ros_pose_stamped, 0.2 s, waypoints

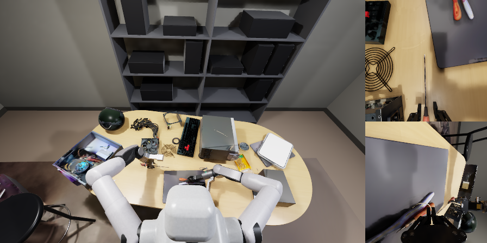R 349 -25 50, 0 82 -57, 0 57 82, 1. L 487 237 34, 10 -32 -94, -98 12 -14, 26. Camera -67 59 1172, 67 -5 -74, -3 -100 3
right_pose: {position: {x: 0.3490, y: -0.0247, z: 0.0500}, orientation: {x: 0.001, y: -0.887, z: -0.462, w: 0.001}}
right_gripper: {position: 0.0013}
left_pose: {position: {x: 0.4868, y: 0.2366, z: 0.0341}, orientation: {x: 0.645, y: -0.745, z: 0.154, w: 0.070}}
left_gripper: {position: 0.0262}

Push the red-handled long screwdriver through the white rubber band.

right_pose: {position: {x: 0.3490, y: -0.0248, z: 0.0499}, orientation: {x: 0.001, y: -0.887, z: -0.462, w: 0.001}}
right_gripper: {position: 0.0000}
left_pose: {position: {x: 0.5005, y: 0.2737, z: 0.0395}, orientation: {x: 0.644, y: -0.750, z: 0.144, w: 0.045}}
left_gripper: {position: 0.0259}
